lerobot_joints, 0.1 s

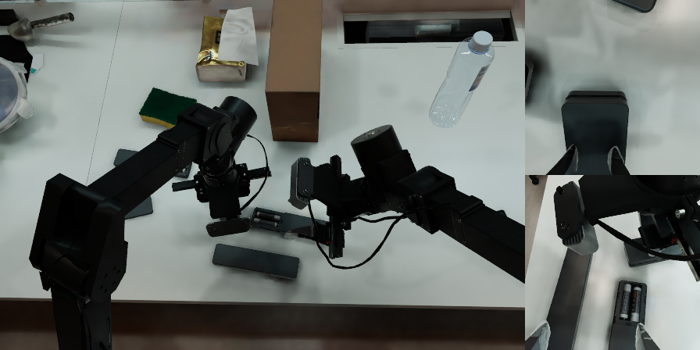R joints 30 99 60 -18 -42 -41, 283 2 113, 0 80 -60, 100 -5 -8, 55. L joints -26 117 88 -59 -1 144, 350 129 31, -2 1 -100, -17 99 2, 18. Camera -1 4 864, 43 7 -90, 3 -100 -6
{"right_j1.pos": 30.5, "right_j2.pos": 99.4, "right_j3.pos": 59.8, "right_j4.pos": -17.8, "right_j5.pos": -42.3, "right_j6.pos": -40.5, "right_grip.pos": 64, "left_j1.pos": -26.4, "left_j2.pos": 117.5, "left_j3.pos": 88.1, "left_j4.pos": -59.2, "left_j5.pos": -1.5, "left_j6.pos": 144.3, "left_grip.pos": 21}

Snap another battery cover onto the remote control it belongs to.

{"right_j1.pos": 30.5, "right_j2.pos": 99.4, "right_j3.pos": 59.8, "right_j4.pos": -17.8, "right_j5.pos": -42.3, "right_j6.pos": -40.5, "right_grip.pos": 64, "left_j1.pos": -26.3, "left_j2.pos": 116.9, "left_j3.pos": 86.4, "left_j4.pos": -57.9, "left_j5.pos": -1.5, "left_j6.pos": 144.6, "left_grip.pos": 19}
